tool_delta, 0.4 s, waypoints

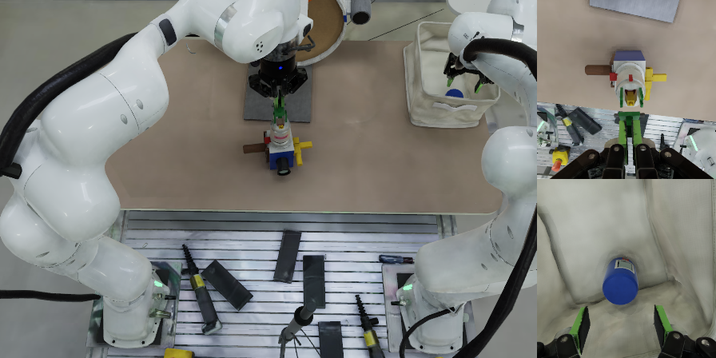R 525 1037 763, 0 100 -1, 96 0 -27, 69. L 12 886 612, 2 100 -8, 99 -1 14, 7. Camera 1165, -1 91 42, 100 1 0

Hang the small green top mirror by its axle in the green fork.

R500500500500500500501 L499503513501502501493
